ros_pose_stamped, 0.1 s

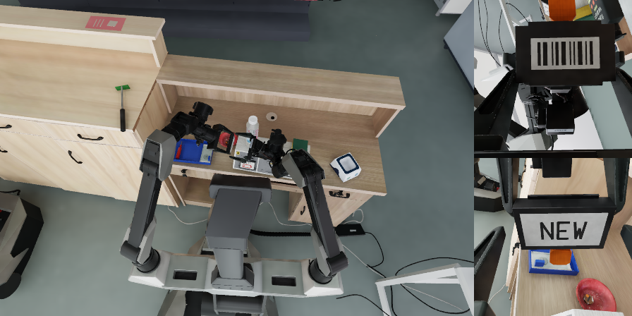R 427 19 236, 20 98 3, 93 -20 32, 96. L 426 44 255, 6 -75 -66, 93 -20 32, 76. Camera -152 -27 1104, 51 3 -86, 6 -100 -1
right_pose: {position: {x: 0.4274, y: 0.0192, z: 0.2359}, orientation: {x: -0.460, y: -0.522, z: -0.621, w: 0.360}}
right_gripper: {position: 0.0956}
left_pose: {position: {x: 0.4259, y: 0.0435, z: 0.2554}, orientation: {x: 0.746, y: 0.522, z: -0.207, w: 0.357}}
left_gripper: {position: 0.0756}

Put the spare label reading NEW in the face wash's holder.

right_pose: {position: {x: 0.4286, y: 0.0264, z: 0.2352}, orientation: {x: -0.460, y: -0.523, z: -0.621, w: 0.360}}
right_gripper: {position: 0.0964}
left_pose: {position: {x: 0.4262, y: 0.0436, z: 0.2552}, orientation: {x: 0.746, y: 0.522, z: -0.207, w: 0.357}}
left_gripper: {position: 0.0347}
